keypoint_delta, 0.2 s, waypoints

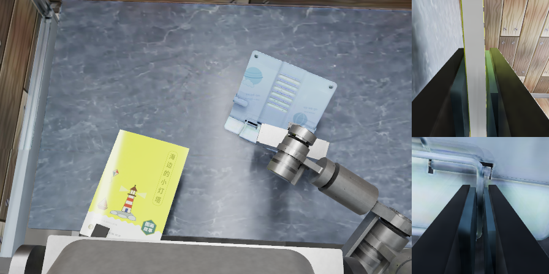R 204 936 297, 10 97 23, 95 -2 -31, 4. L -222 836 75, 33 1 94, 0 -100 1, 7. Camera 957, 0 94 33, 100 0 0

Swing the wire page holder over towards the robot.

R489505479521490531513489533 L501500500498507500498494500
